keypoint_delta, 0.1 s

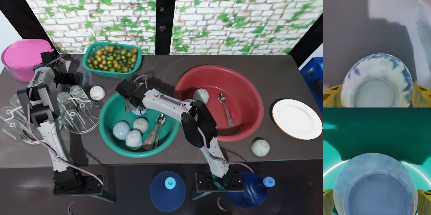R -89 799 482, -5 89 45, 99 0 10, 82. L -499 858 676, 4 88 48, 100 1 -9, 67. Camera 891, 2 86 50, 100 -2 0

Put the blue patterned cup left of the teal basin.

R501494502529496512476494505 L507500503477497505529499502
